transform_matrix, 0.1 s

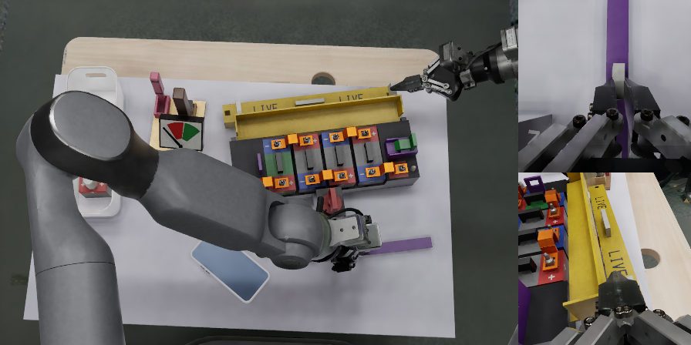R 586 -190 103, -6 85 -52, 100 7 -1, 0. L 295 -141 23, 8 -49 -87, -99 -16 0, 9. Camera 108 43 1230, 26 1 -97, 4 -100 0
right matrix: -0.030 0.998 -0.061 0.586 0.518 0.068 0.853 -0.190 0.855 -0.006 -0.519 0.103; gripper: 0.000
left matrix: 0.141 -0.987 0.076 0.295 -0.857 -0.160 -0.490 -0.141 0.496 0.004 -0.868 0.023; gripper: 0.009

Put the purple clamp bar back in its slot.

right matrix: -0.031 0.998 -0.062 0.586 0.519 0.069 0.852 -0.190 0.854 -0.006 -0.520 0.103
left matrix: 0.140 -0.987 0.077 0.295 -0.857 -0.160 -0.490 -0.141 0.496 0.002 -0.868 0.023; gripper: 0.000
